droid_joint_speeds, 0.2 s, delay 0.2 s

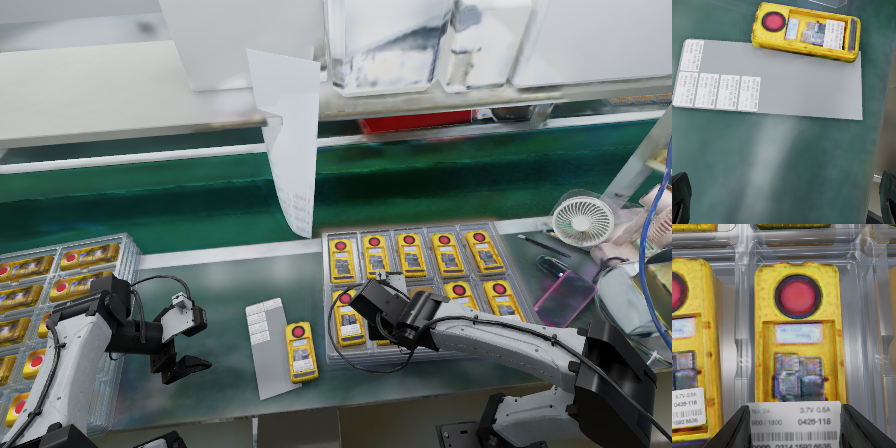R joints 50 78 51 -42 24 47, 241 -132 111, 53 -1 -85, -3 -100 -1, 43. L joints 16 71 55 -75 39 89, 205 259 157, 16 -61 -77, -96 -29 3, 94. Camera -104 -10 847, 65 -4 -76, -9 -100 -3

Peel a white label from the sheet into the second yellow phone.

[-0.02, 0.04, 0.00, 0.01, -0.04, 0.00, 0.60, 0.01, 0.02, -0.01, 0.00, 0.02, 0.02, 0.04]
